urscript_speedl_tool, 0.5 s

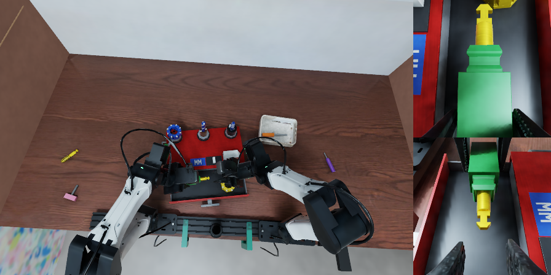R 47 841 188, -87 49 -9, -11 -1 99, 31. L -63 846 175, 56 83 6, 11 0 -99, 30. Camera 931, 1 92 38, 100 -1 0

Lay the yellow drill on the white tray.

speedl(in_tool([0.007, -0.008, 0.034, 0.03, 0.01, -0.01]), a=5) # right
rq_move(176) # right
speedl(in_tool([0.000, 0.000, 0.000, 0.00, 0.00, 0.00]), a=5) # left
rq_move(255) # left
